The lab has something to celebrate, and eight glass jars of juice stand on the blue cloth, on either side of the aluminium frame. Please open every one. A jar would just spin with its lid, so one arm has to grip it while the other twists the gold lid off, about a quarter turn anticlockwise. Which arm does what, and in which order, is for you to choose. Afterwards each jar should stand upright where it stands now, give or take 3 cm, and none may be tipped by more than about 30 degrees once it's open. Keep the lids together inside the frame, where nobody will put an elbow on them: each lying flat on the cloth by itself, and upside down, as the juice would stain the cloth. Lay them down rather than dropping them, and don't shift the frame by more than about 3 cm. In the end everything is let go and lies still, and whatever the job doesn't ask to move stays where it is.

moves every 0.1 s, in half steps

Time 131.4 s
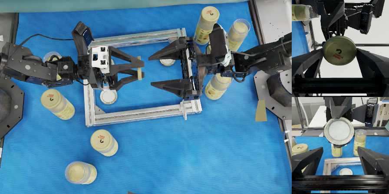C572 R499639315400500494494500600062 L493634314600501507501400501054

R460494495
R458490494
R468472495
R478454498500498502500
R490458499
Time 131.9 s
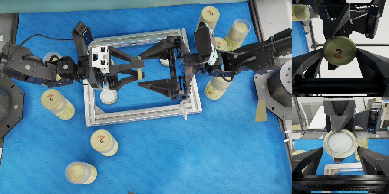C572 R491636314400501493493501600062 L493634314600501507500400501054

R498466500
R500482502
R500494504500502500500
R498494504500502500478
R499494506502502502478
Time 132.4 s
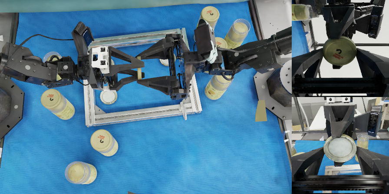C572 R491635314400501493493501600055 L493634314600500507500400501054

R500492500502500502486 L500500502500498500514
R500492502502500502486 L500500502500498500510
R512492501500500502486 L496502502500500500507
R524492504 L494500499
R547508508499502494490 L478500496
